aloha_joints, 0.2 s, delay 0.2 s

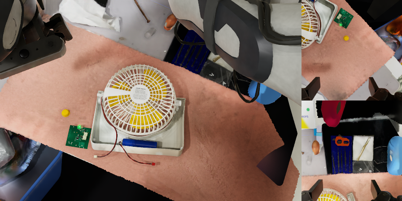R joints 36 33 -8 -94 6 126 34, 599 35 142, 0 -1 -100, -13 -99 1, 87. L joints 44 -9 -39 -152 -9 146 150, 419 344 144, 1 0 -100, -68 73 -1, 88. Camera 153 48 867, 34 8 -94, 32 -95 4
[0.764, -0.151, -0.682, -2.659, -0.166, 2.551, 2.618, 1.00, 0.632, 0.583, -0.140, -1.638, 0.102, 2.203, 0.588, 0.99]

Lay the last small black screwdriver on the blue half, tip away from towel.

[0.764, -0.151, -0.682, -2.659, -0.166, 2.551, 2.618, 1.00, 0.631, 0.588, -0.141, -1.624, 0.104, 2.196, 0.587, 1.00]
